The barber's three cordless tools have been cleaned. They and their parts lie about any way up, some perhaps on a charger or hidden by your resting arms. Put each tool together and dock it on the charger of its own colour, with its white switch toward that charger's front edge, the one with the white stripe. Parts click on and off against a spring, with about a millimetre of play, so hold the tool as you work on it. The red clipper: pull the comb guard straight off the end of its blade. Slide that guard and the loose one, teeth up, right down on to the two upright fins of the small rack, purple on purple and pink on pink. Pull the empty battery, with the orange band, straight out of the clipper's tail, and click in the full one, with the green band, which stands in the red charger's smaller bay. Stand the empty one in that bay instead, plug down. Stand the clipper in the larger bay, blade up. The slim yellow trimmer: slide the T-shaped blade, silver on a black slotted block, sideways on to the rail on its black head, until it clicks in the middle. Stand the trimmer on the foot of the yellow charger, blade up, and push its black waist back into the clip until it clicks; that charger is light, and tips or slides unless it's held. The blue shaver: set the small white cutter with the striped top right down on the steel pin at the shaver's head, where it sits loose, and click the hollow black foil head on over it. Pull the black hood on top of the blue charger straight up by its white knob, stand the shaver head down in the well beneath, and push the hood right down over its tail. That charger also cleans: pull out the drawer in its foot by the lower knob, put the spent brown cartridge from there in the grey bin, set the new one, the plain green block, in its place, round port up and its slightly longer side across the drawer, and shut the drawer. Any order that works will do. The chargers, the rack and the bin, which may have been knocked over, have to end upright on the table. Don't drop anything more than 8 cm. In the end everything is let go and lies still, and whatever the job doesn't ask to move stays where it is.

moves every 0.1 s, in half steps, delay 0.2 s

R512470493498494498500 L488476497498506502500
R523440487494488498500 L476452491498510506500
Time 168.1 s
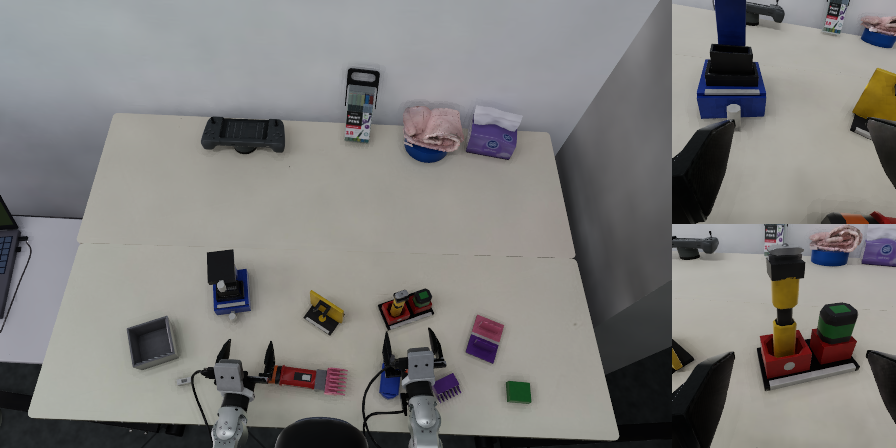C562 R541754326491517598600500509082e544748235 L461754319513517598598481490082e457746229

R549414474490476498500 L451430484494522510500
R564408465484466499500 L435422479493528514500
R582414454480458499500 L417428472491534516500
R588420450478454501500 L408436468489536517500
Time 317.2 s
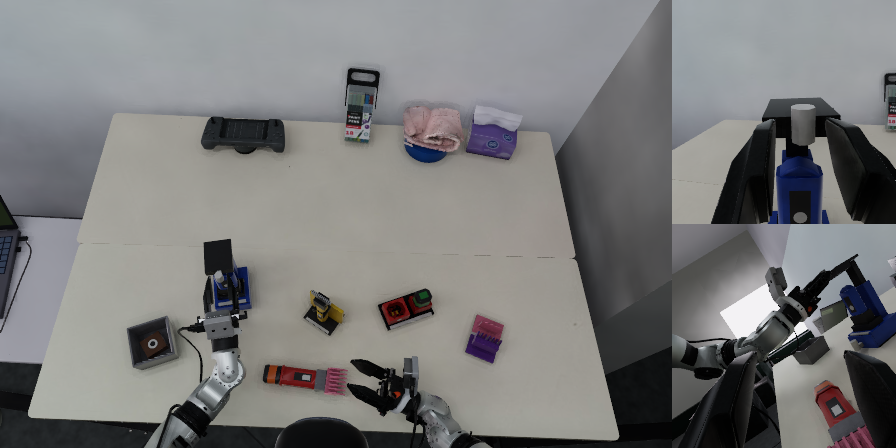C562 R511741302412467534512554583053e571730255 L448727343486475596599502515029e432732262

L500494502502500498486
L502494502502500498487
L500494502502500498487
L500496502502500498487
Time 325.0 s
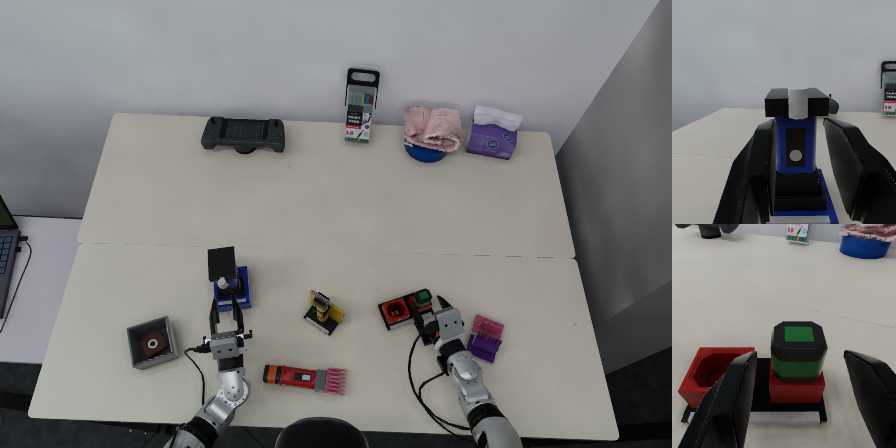C562 R552759344467524591594500534053e571725263 L449738337486475596599500515028e435737257

R496510510
R494510510
R493510512
R496512508
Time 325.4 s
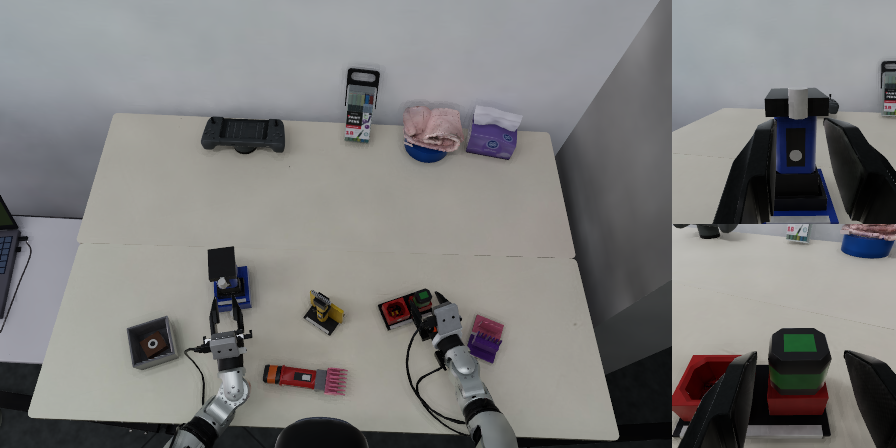C562 R552760347467524591594501534053e569726265 L449738337486475596599500515028e435737257

R498510504
R498508500
R496506498498498500460
R496506498498498500460
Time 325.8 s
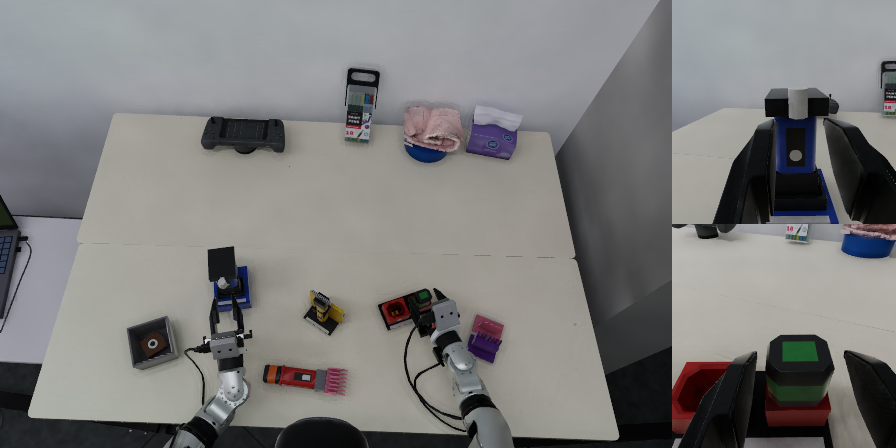C562 R551760348467524591594501534053e568727267 L449738337486475596599500515028e435737257

R496506498498500500461
R498506498498500500465
R496506498498500500465
R496506498498500500465
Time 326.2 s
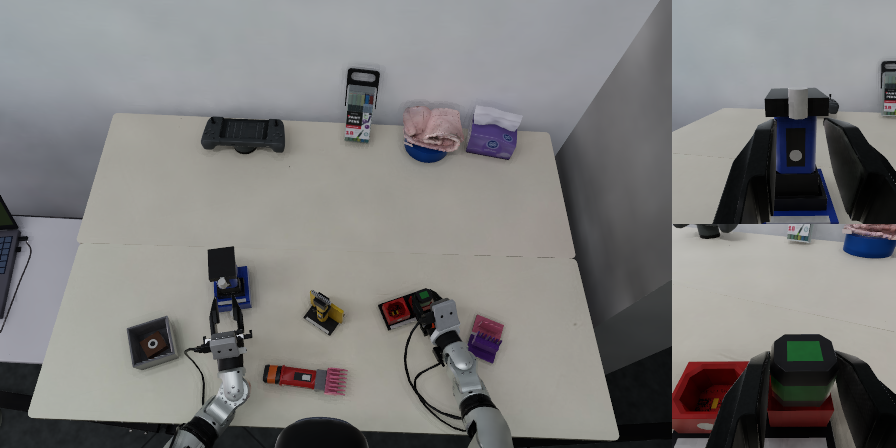C562 R551760348467524591594501534036e568727267 L449738337486475596599500515028e435737257

R498504498
R498504496
R498504496
R500504498
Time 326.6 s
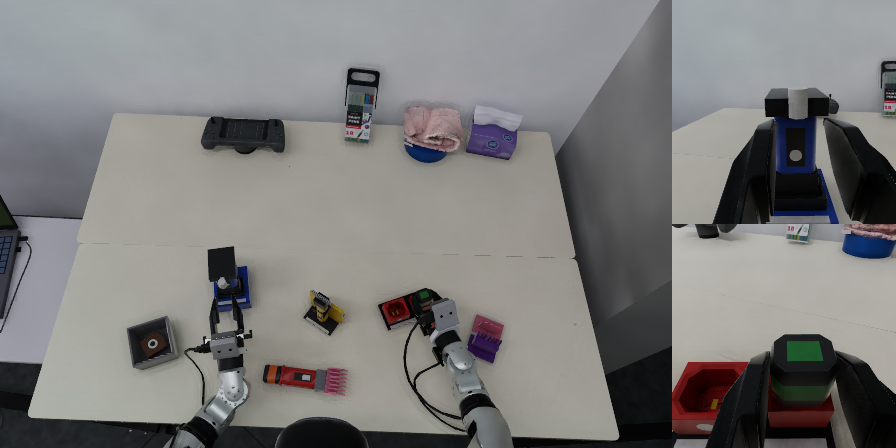C562 R551760349467524591594500534036e568727267 L449738337486475596599500515028e435737257

R500504498
R500504498
R500504498
R500504498
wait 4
R500484500
R500464500
R496448500
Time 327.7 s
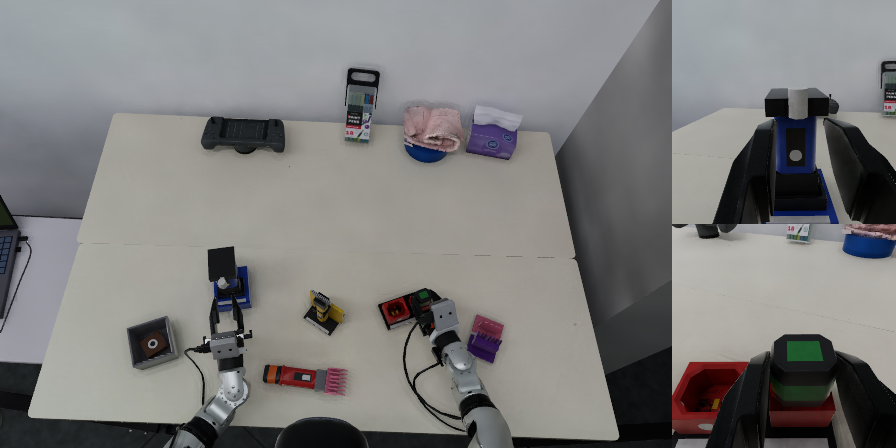C562 R551760348467525591594500534036e569726266 L449738337486475596599500515028e435737257

R496432506506500504490
R492426508508500504490
R488420509508500504490
R455430486508492500490
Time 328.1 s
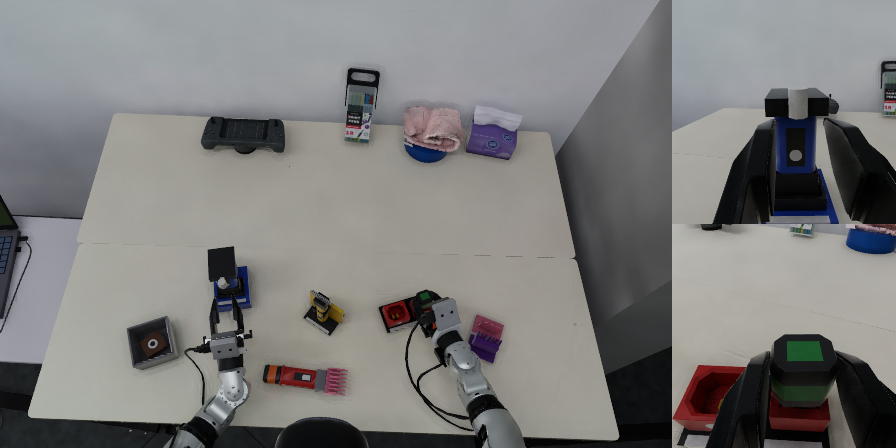C562 R551757346466530589594500535036e572722265 L449738337486475596599500515028e435737257

R422446462504482498490
R395472439504474500490
R388496427504474500490
R392514423508474502490
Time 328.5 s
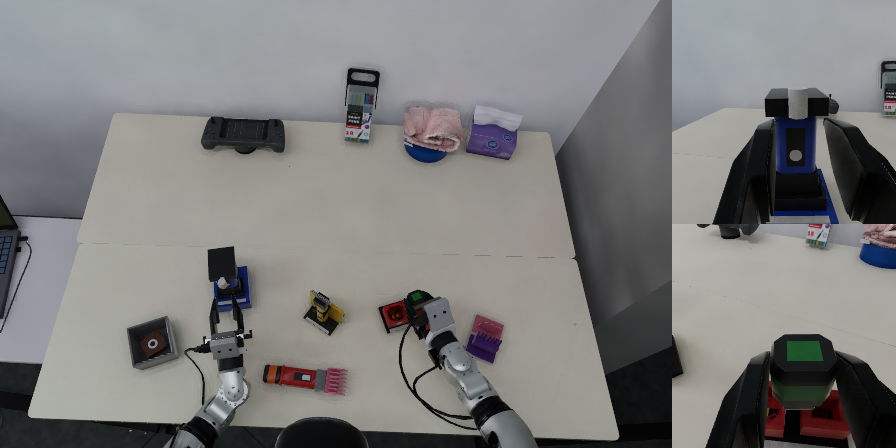C562 R542750342461531587591500541036e575717263 L449738337486475596599500515028e435737257

R398518425512476505490
R421530442512482507490
R448538460512488505490
R477530487512496503490e479544487
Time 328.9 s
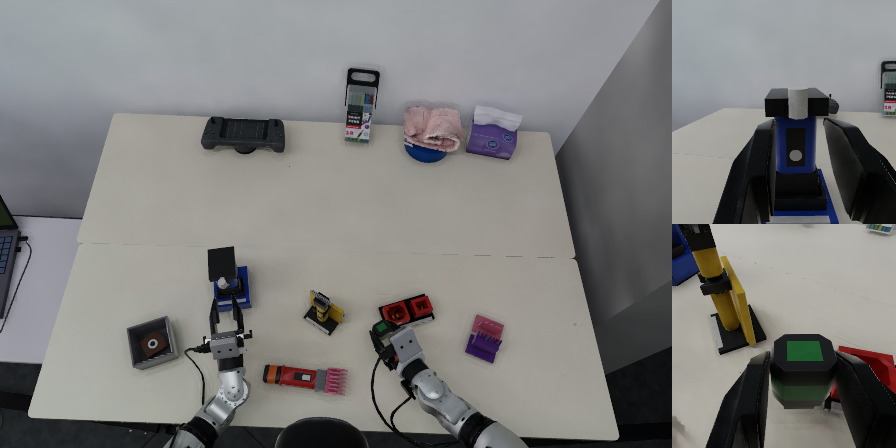C562 R525757327448532579584502554036e575721260 L449738337486475596599500515028e435737257

R496524502510500500490e483534489
R502506510508500500490
R506504508
R508502504
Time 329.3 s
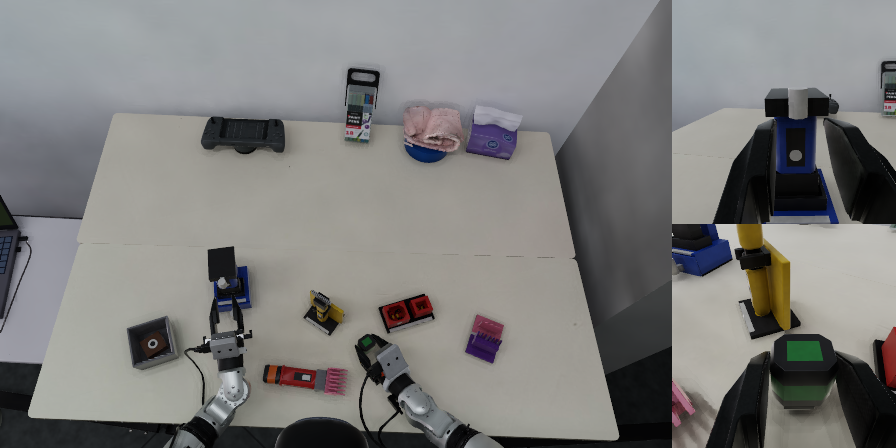C562 R519763323444526579582502557036e571728258 L449738337486475596599500515028e435737257

R506502502
R506502502
R506502502
R506502502
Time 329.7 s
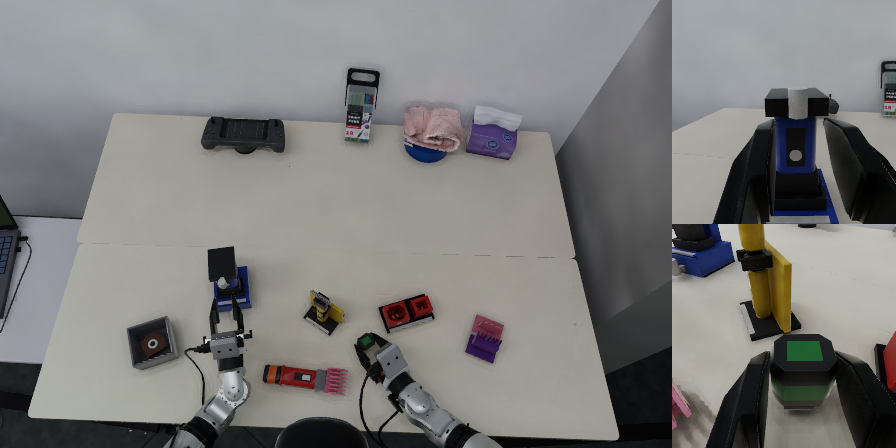C562 R519763324443526578581502558036e571729258 L449738337486475596599500515028e435737257

R504502502
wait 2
R502500500500500500515
R502500500500500500515
R502500500500500500512
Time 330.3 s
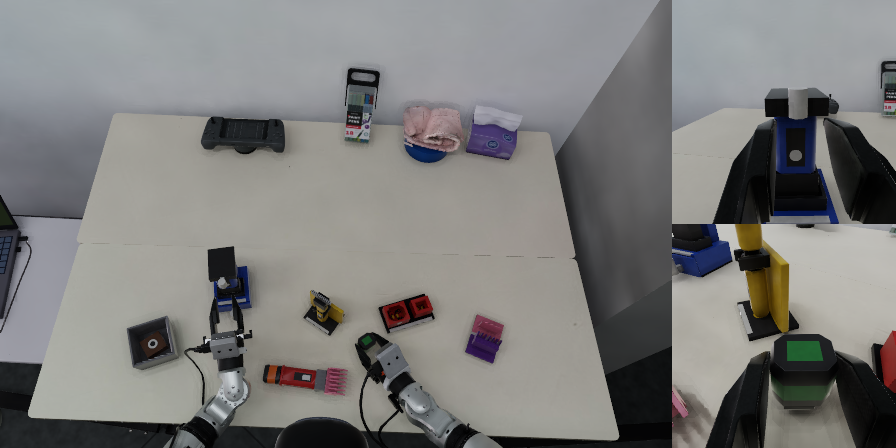C562 R519763324444526579582501558036e571729258 L449738337486475596599500515028e435737257

R488482503506498506500
R488482503506498506500
R490486502504498504500
R492490500
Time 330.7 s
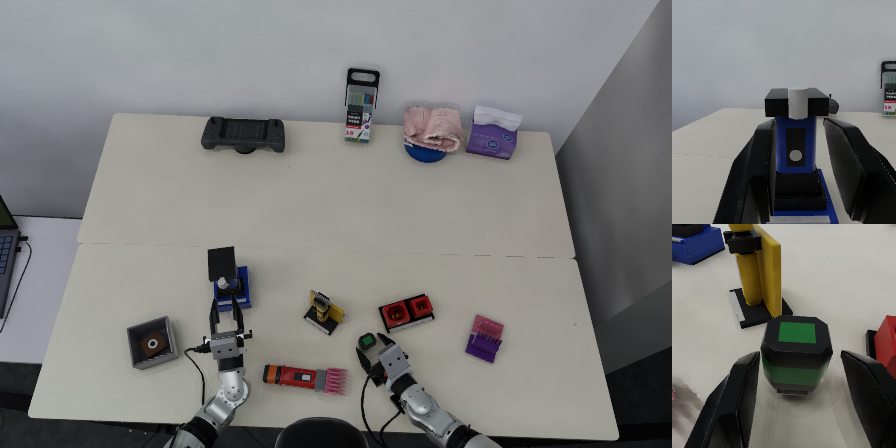C562 R521765323446529579583500556049e571729257 L449738337486475596599500515028e435737257

R503490488 L511510469492510506500
R513490473500498502500 L521520441485520515500
R520490467 L534524426475534523500
R519488471 L541518430473542525500
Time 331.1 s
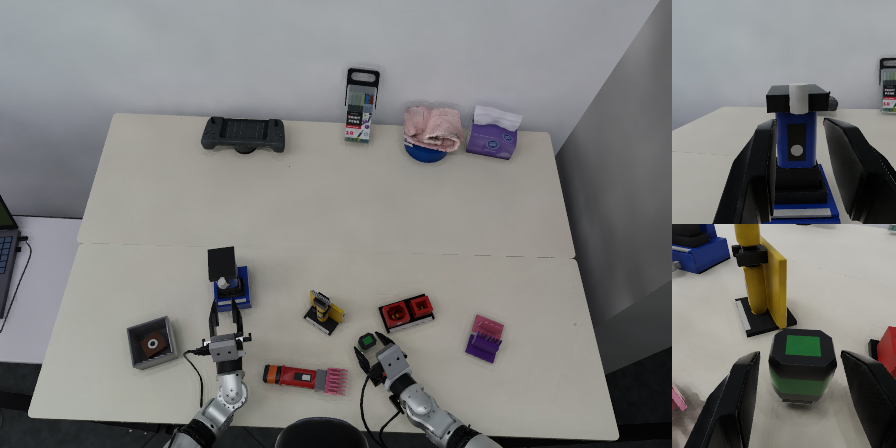C562 R520763322445527579582501557049e572728257 L449740334489478597599503512028e433736255

R511490483 L541516440469546528500
R504494494 L538516448467546526500
L534514458465544526500
L530516462465544526500
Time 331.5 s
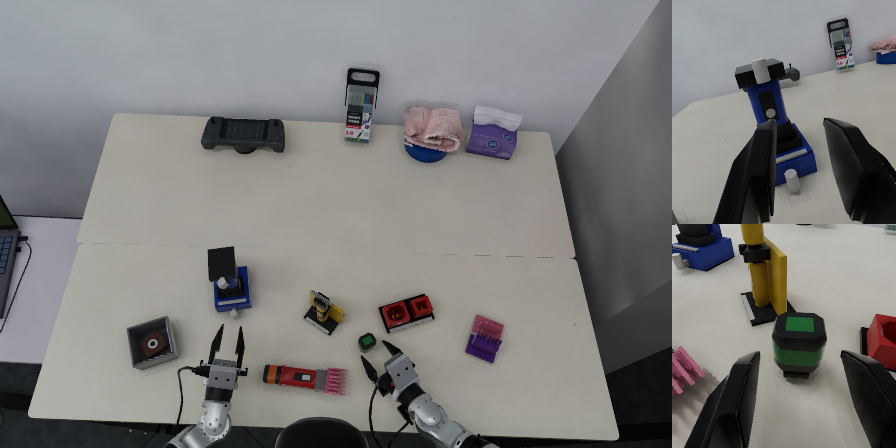C562 R523761318444526579582501558049e574725254 L454742322516494599597521486028e423724248

L529516469465542526505
L525516471463542528505
L523518473463540528507
L521516477465540528500
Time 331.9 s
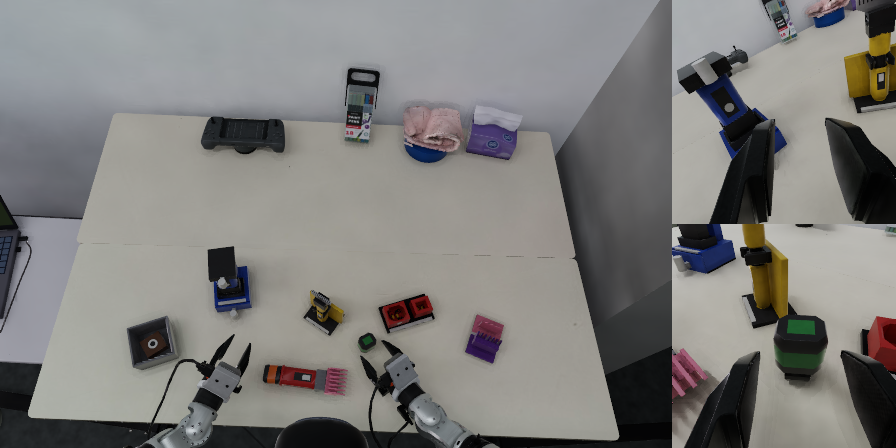C562 R523761318444526579582501558049e575725254 L459744316541518589583532455031e419709249

L521514481465540528506
L519514483465542530500
L519518485465540530505
L515520485466540532500
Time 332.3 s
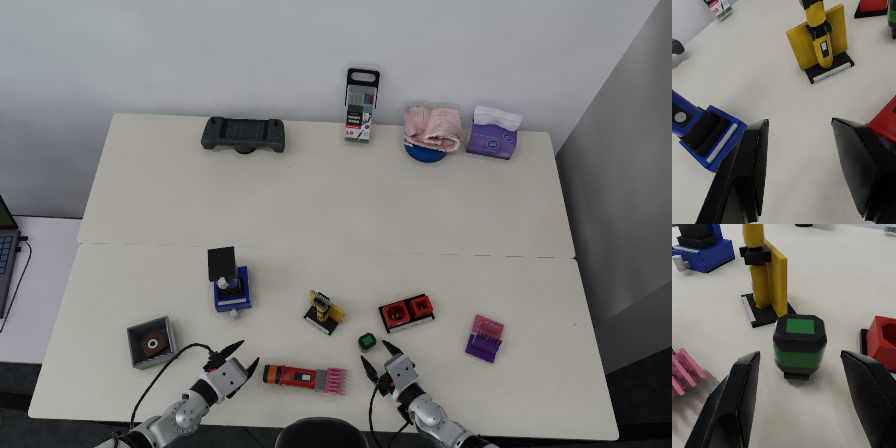C562 R523761318444526579582501558049e575725253 L464746312557543569561534428039e419698252

L515526485466538534506
L515528487466538534505
L515536487466538536505
L509542488466538538500
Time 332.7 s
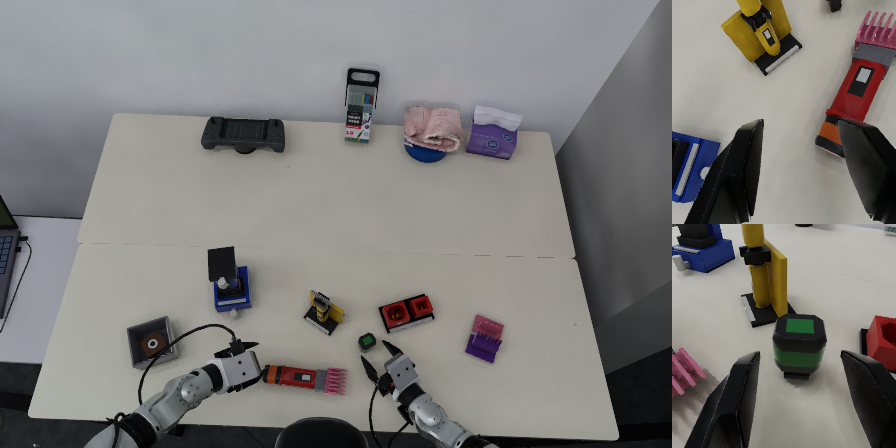C562 R523761318444526579582501558049e575725253 L470748309564564542533526409046e419699255

L515558483464538538500
L519568483464536538500
L521576481470528534500
L517574481475522529500
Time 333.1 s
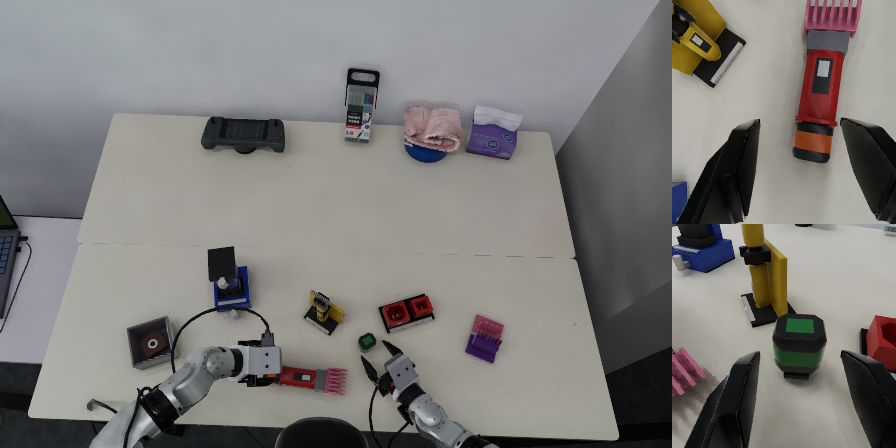C562 R523761318444526579582501558049e575725253 L477754307558581511502512401049e423709265

L504548490487510519500
L496520500494502510500
L490504504
L496498506
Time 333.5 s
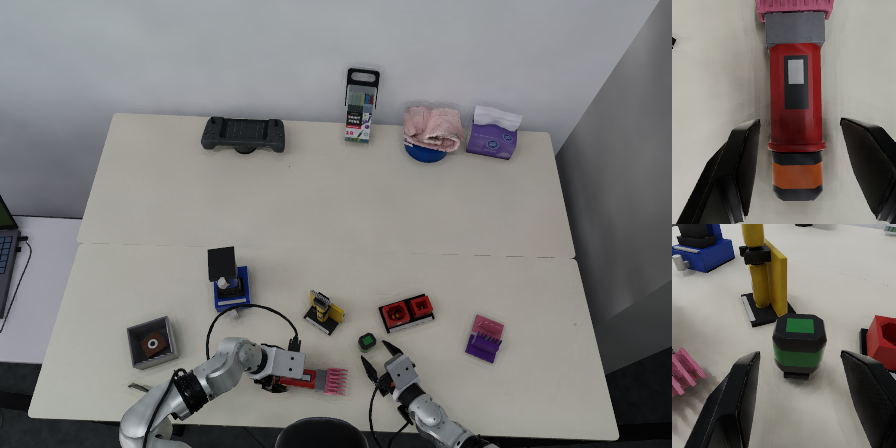C562 R523761318444526579582501558049e575725253 L481765304546588493487499401049e429716274

L498496506
L498496506
L498498504
L500498504
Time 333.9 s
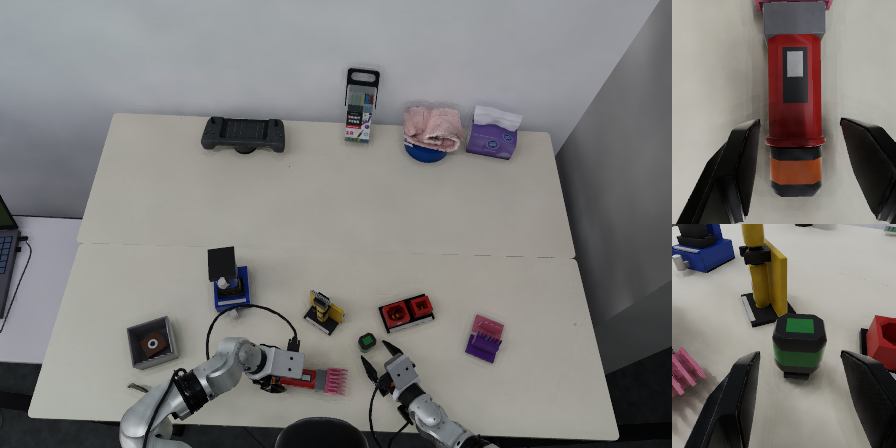C562 R523761318444526579582501558049e575725253 L480765304545589493488499401049e429716275

L500498504
hold
hold
hold
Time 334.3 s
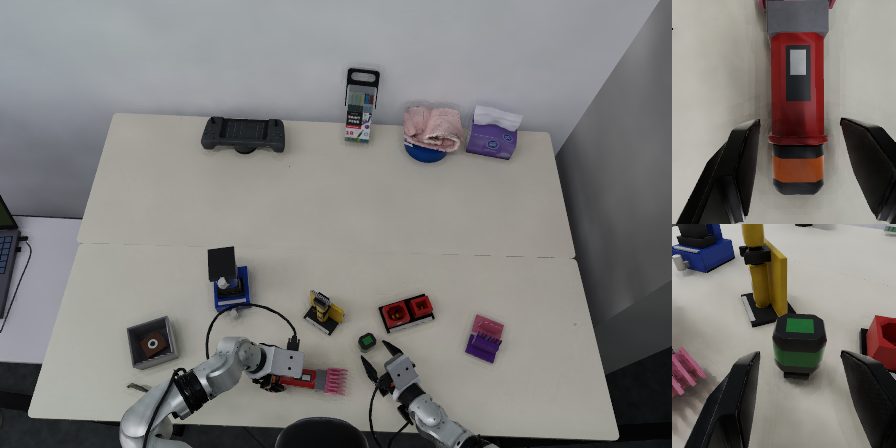C562 R523761318444526579582501558049e575725253 L480765305545589494488499401049e429716275

hold
L510508500500502496500
L516516501
L514516499
L506520498
L504522496
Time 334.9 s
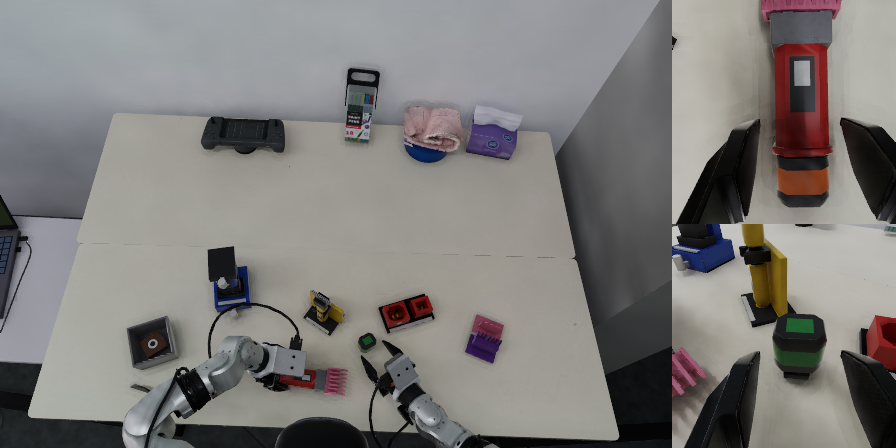C562 R523761318444526579582501558049e575725253 L482766305547588493487499401049e430717275

L506524496
L504518496
L502518494
L504520494
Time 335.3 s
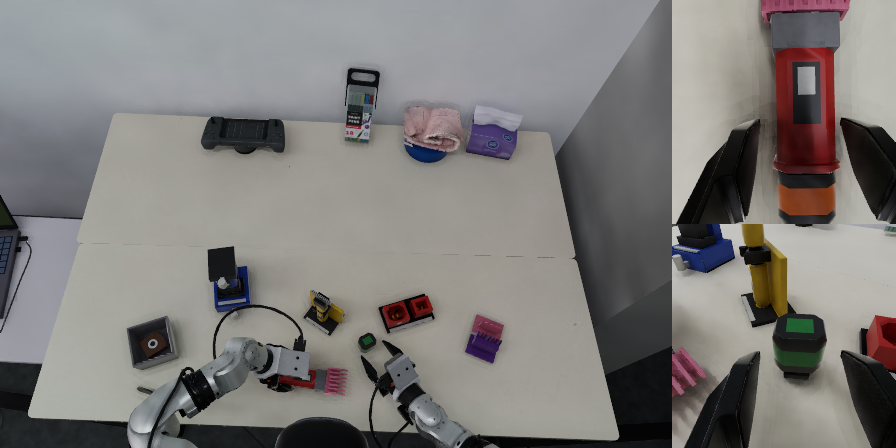C562 R523761318444526579582501558049e575725253 L484768305547588494487499401049e431718276

L506522494
L504516496
L500512496
L498508494
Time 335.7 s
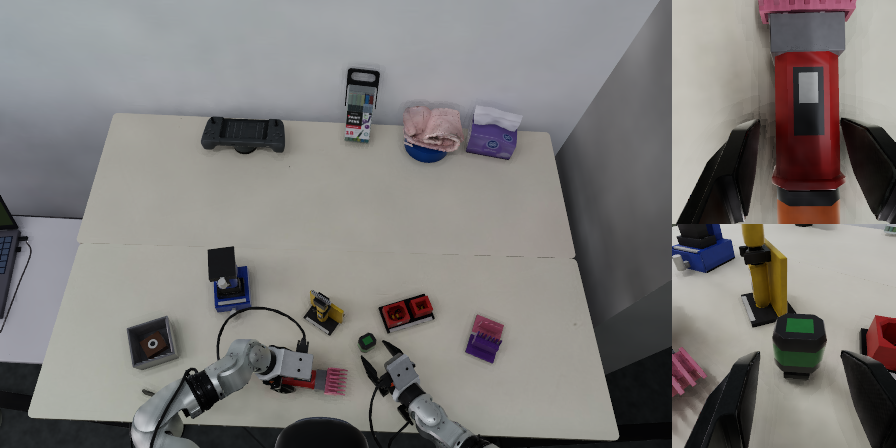C562 R523761318444526579582501558049e575725253 L485770305547588494488499401049e432720276

L498506494498500500460
L498506494498500500460
L498506496498500500465
L498506496498500500466
